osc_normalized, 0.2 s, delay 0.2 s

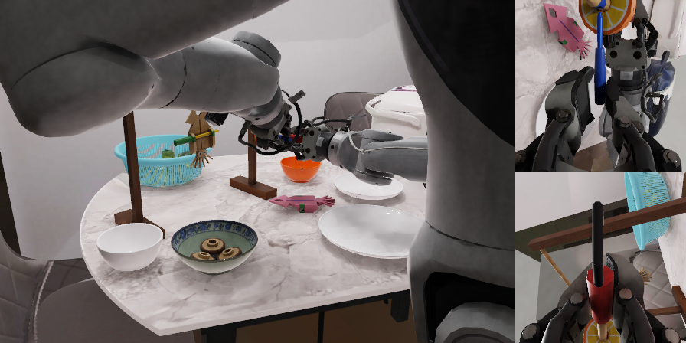R 489 -128 166, 100 5 -1, -2 27 -96, 7. L 380 -8 205, 40 -72 -57, 2 -62 79, 10. Camera -193 560 407, 71 -63 -32, -66 -75 0

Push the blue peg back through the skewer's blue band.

[0.000, 0.000, 0.000, 0.000, 0.000, 0.000, 1.00, 0.009, 0.002, -0.004, 0.000, 0.000, 0.000, 1.00]
